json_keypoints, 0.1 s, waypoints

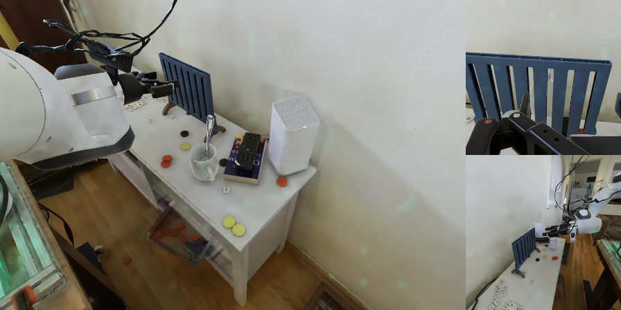R 524 27 253, 96 15 -24, 16 -99 0, 89. Camera 187 -588 593, 50 51 -70, 70 -71 -3
{"arm": {"points": [408.6, 8.7, 281.2, 515.0, 80.9, 252.7, 532.2, -26.7, 252.5]}}

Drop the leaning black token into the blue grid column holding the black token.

{"arm": {"points": [409.2, 8.2, 281.3, 516.5, 79.7, 253.9, 532.9, -28.2, 253.7]}}
